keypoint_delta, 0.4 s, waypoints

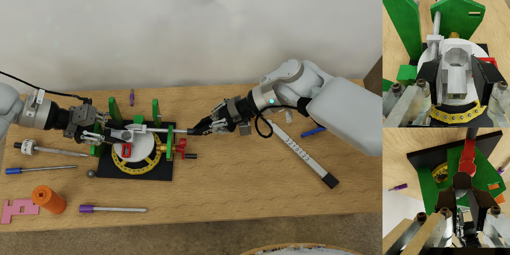R 14 890 392, -79 60 -11, -5 -25 -97, 18. L -174 873 370, 85 52 -5, -5 -1 -100, 34. Camera 1214, 0 91 41, 100 0 0

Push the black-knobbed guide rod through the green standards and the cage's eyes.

R487499502498495483500505517 L500500500502500534498500466
